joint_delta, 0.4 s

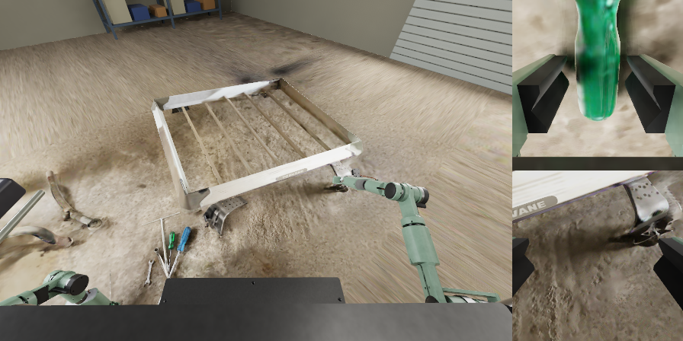R joints 108 -88 -67 -81 14 53 -7, 723 -423 313, 72 2 -69, -2 -100 -5, 75. L joints 97 75 -71 -61 -38 56 -35, 229 584 20, -18 -8 -98, 41 -91 0, 40. Torso joints 184. Base. Camera 105 -1 1055, 67 -1 -74, -1 -100 1

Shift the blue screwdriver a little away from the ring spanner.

L515489498453502523484503 B500500500
